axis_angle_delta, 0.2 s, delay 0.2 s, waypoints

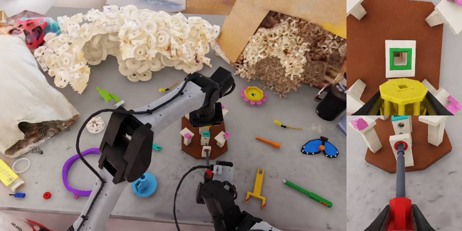R 254 -84 61, 85 18 -49, 11 -98 -17, 20. L 427 -61 106, 29 -12 -95, 13 -98 16, 40. Camera -66 -12 752, 62 8 -78, 13 -99 0

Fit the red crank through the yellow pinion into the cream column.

right position: 0.6 0.1 0.0; rotation: -0.94 0.04 -0.33 0.8; gripper: 0.0
left position: 0.0 0.0 0.0; rotation: -0.08 -0.39 0.92 0.9; gripper: 0.0
